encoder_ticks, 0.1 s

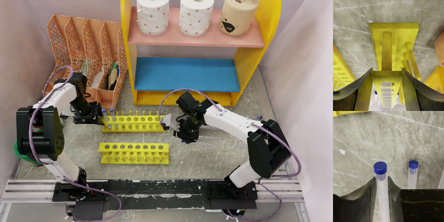R joints 38 88 57 -49 -16 -44, 197 -125 69, -3 33 -94, 99 -12 -8, 14. L joints 0 96 66 -60 8 -90, 289 251 79, -1 -13 -99, 100 2 -1, 37. Camera -187 2 942, 52 -4 -85, -2 -100 4
2475,3048,2692,1488,1861,1547,14,2045,3138,2796,1364,2136,1022,37

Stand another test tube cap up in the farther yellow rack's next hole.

2512,2956,2744,1640,1812,1707,0,2045,3138,2796,1364,2136,1022,18
